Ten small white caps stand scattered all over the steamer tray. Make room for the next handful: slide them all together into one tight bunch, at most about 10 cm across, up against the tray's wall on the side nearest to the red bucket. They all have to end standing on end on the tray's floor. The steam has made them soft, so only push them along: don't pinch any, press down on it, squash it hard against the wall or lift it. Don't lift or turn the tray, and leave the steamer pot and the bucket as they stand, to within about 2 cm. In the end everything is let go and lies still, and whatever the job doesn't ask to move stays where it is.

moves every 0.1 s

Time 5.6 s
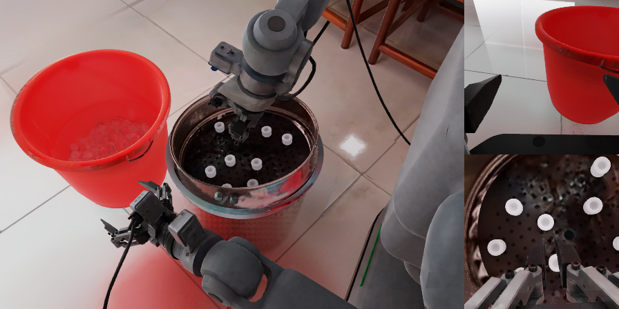C555 R504679381483598506546502589012e562584450 L443679348424528558560495580102e578670258

R499501498
hold
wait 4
R501513498500501499500
R502526497
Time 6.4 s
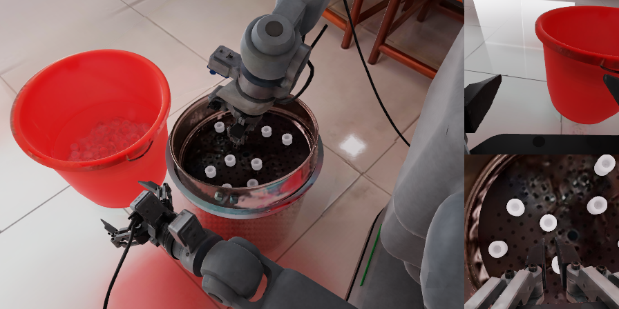C555 R504682380483598506547503588012e561586449 L443679348424528558560495580102e578670258

R503535498
R502536499
R498523502
R496509504
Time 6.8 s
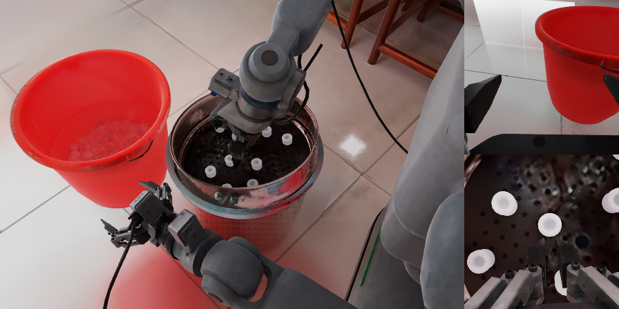C555 R504693380484599506548502588012e559591448 L443679348424528558560495580102e578670258

R491502506
R491502505
R490502506
R489502507
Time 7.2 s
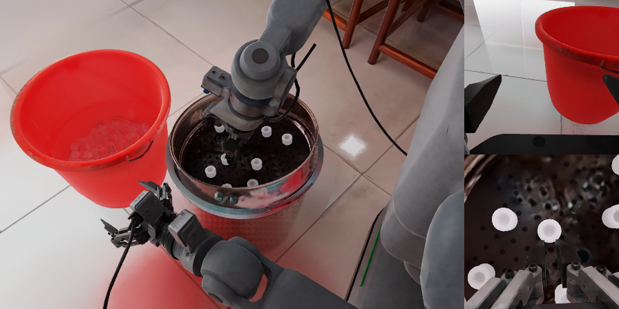C555 R500694382484598506547502588012e559591448 L443679348424528558560495580102e578670258

R489502507
R489502507
R489502507
R489503507
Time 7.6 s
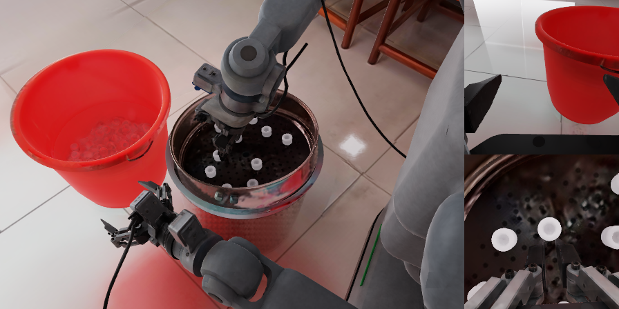C555 R496695385484598506548502588012e558591447 L443679348424528558560495580102e578670258

R489503506
R489502507
R489502507
R488502507
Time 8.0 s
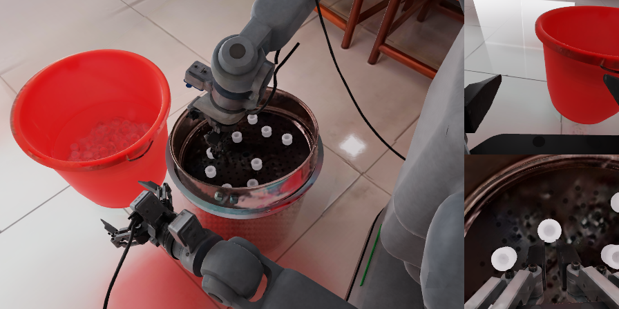C555 R492696387484599506548502588012e558591447 L443679348424528558560495580102e578670258

R488502506
R489502507e500506500
R489502507e500507500
R489503507
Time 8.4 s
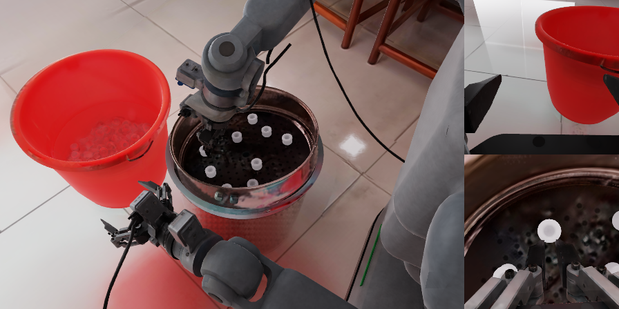C555 R487696390484599506547502588012e557593446 L443679348424528558560495580102e578670258

R488502508
R489502507
R489502507
R489502507
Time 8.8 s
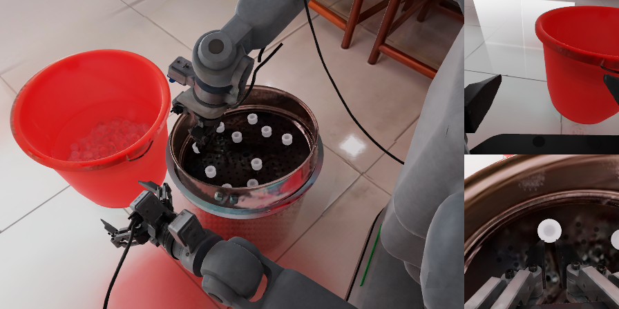C555 R483697392484599506548502588012e556593445 L443679348424528558560495580102e578670258

R488502507
R488502507
R491502505
R494501504
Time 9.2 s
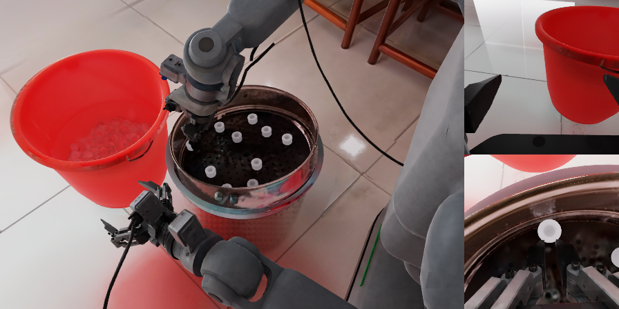C555 R479698395484598507548502588012e555594445 L443679348424528558560495580102e578670258

R500499500500500500506
R504498498500500500506
R505484497500500500505e506497505
R504471499e507491507
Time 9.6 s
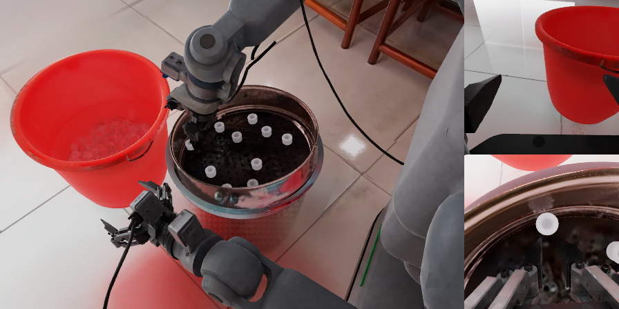C555 R481695394485599507548501588018e556594445 L443679348424528558560495580102e578670258

R507475485498506501500
R512486472497513501500
R513495473497510501500
R513496473497509501494
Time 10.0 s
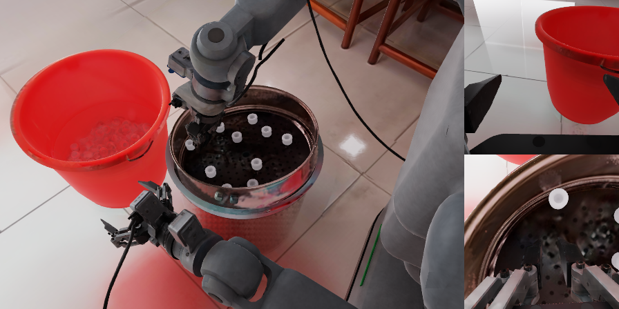C555 R485689386484599506562505579018e555593445 L443679348424528558560495580102e578670258

R514496475498512500494
R513495473498510500495
R507497484498505500500
R506498488499504500500e499508498
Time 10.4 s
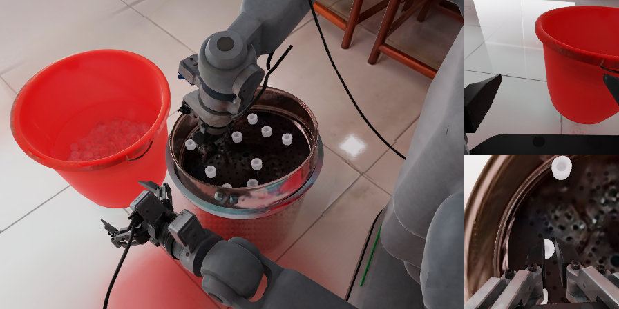C555 R489688378485599506571507570012e553595443 L443679348424528558560495580102e578670258

R507498488500505500500e497509497
R507498485499504500500
R505498489499504501500
R504498492500503501500
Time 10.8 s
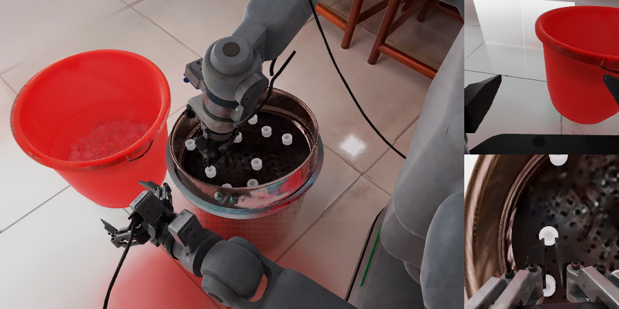C555 R491687374485599506576508564012e552597441 L443679348424528558560495580102e578670258

R505499491500502500500
R504499492500502500500
R504499493500503500500
R504498493
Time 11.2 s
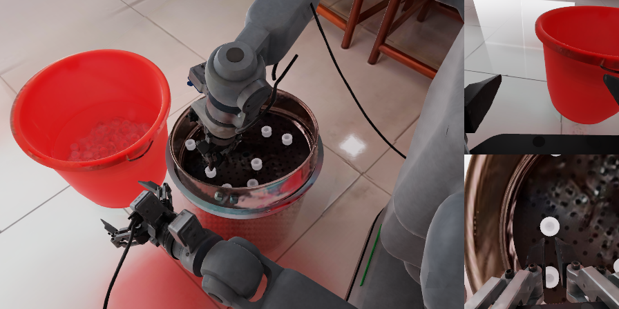C555 R492687371485599507579508561012e551597440 L443679348424528558560495580102e578670258

R502499495
R501500497
hold
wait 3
R502514500
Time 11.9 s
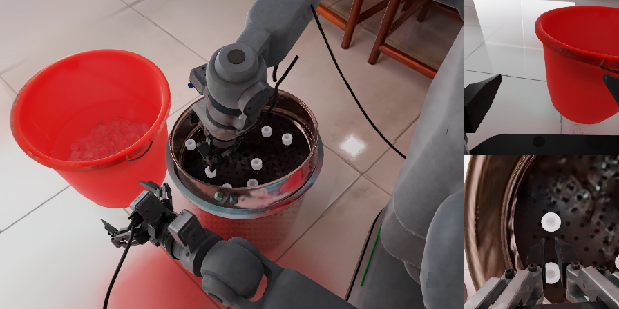C555 R492687370484599507579508561012e550598440 L443679348424528558560495580102e578670258

R503528500
R501523504
R497509507
R492502509501501501500
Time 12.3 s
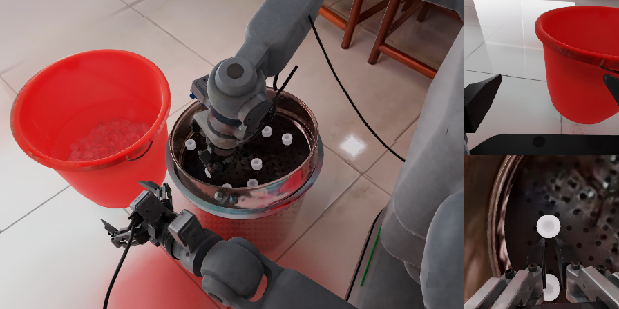C555 R492694371485599507579508561012e550601439 L443679348424528558560495580102e578670258

R492502510502501501500
R491503511505500500500
R491502512506499499500
R490501511505499499500
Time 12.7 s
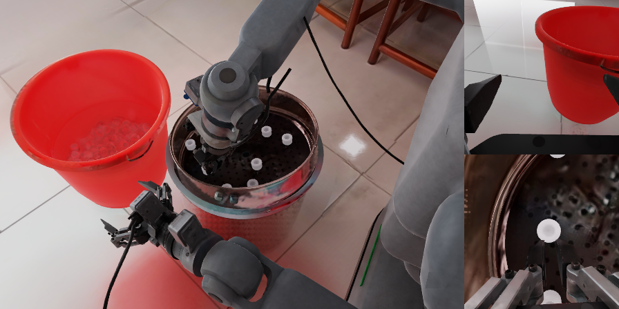C555 R490695374485598511579505562012e549600438 L443679348424528558560495580102e578670258

R489502513504500499500
R489502512
R489502513
R490502513501500500500
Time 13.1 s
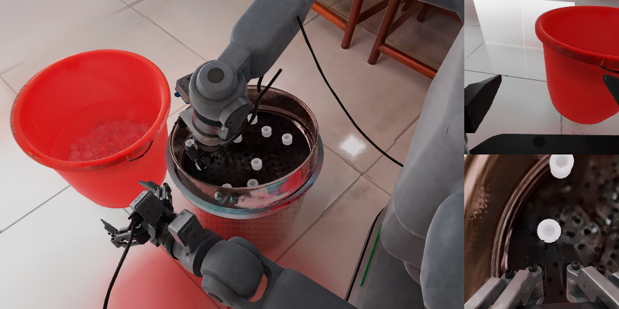C555 R486696378486598515578502562012e547600436 L443679348424528558560495580102e578670258

R490502513
R490501513502500501500
R490501513503501502500
R490502513502501503500
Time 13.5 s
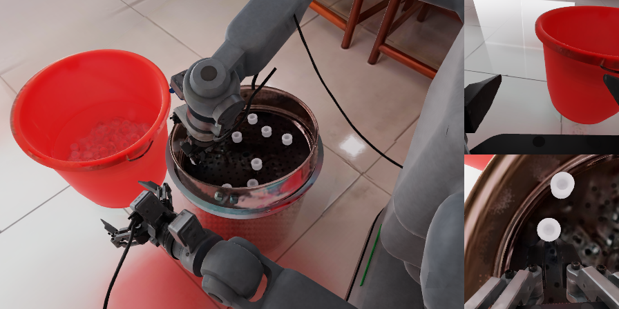C555 R483696382486598517579501562012e547599437 L443679348424528558560495580102e578670258

R490502512501501505500
R491502513501501506500
R494503511501501506500
R496502508500500505500
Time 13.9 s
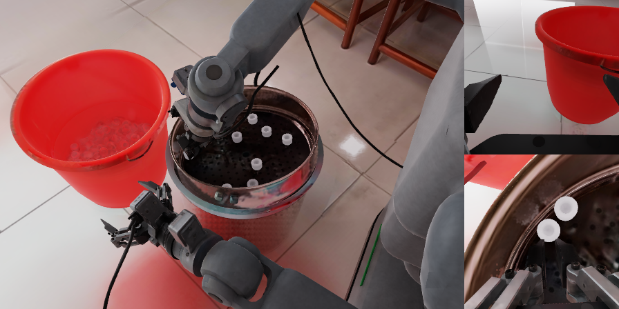C555 R478697387477596518579508560012e550600439 L443679348424528558560495580102e578670258

R497502506500500503500
R500500501500500502506
R504499496500500501506
R504485496500500500505
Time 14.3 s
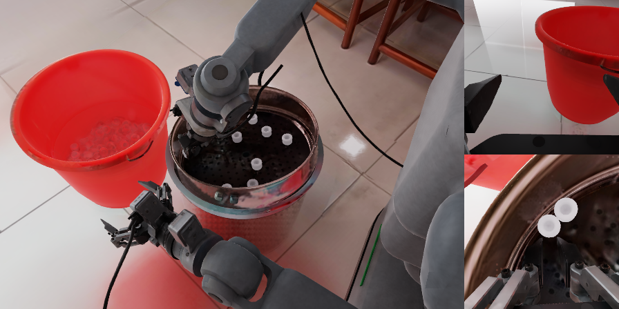C555 R479697386475595518579510560017e551600440 L443679348424528558560495580102e578670258

R503472497
R506474487496501503500
R516485476491503505500
R520494476491502503500
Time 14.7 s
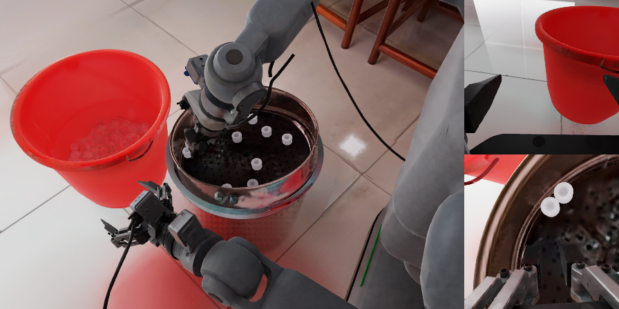C555 R483689381472595512581517557018e554598443 L443679348424528558560495580102e578670258

R520495475491501503494
R520493473490502505494
R519495476491501504495
R520495475491501504500
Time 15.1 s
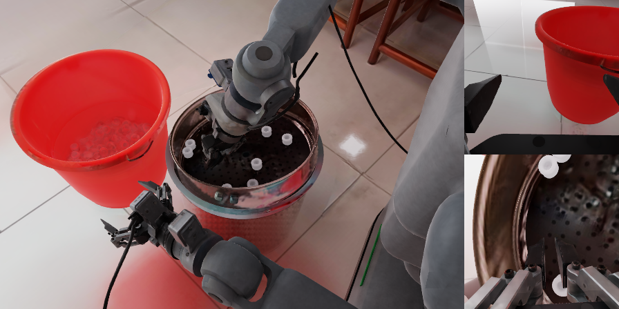C555 R489687372467595501581527552013e559601446 L443679348424528558560495580102e578670258

R520494475491501504500
R520494476492500503500
R511496486495500502500
R509497489496501502500e509511503
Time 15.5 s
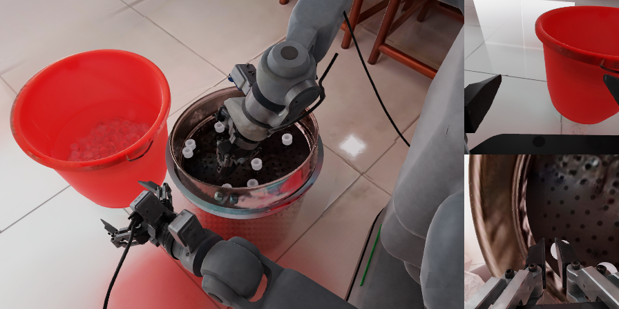C555 R496685363463592492580537547012e564606449 L443679348424528558560495580102e578670258

R509497489496501503500e509512503
R511498488496500502500
R508498491497500502500
R505497493497500502500
